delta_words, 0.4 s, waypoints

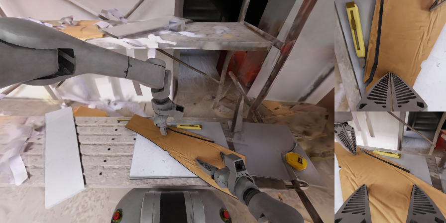R 202 604 300, -22 57 79, 96 0 27, 119. L -12 594 429, 4 100 0, -21 1 -98, 0. Base. Camera 630, 0 71 71, 100 0 0

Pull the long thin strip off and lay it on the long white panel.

R close 1 L left 2 up 2 near 3 ccw 1 B500500500
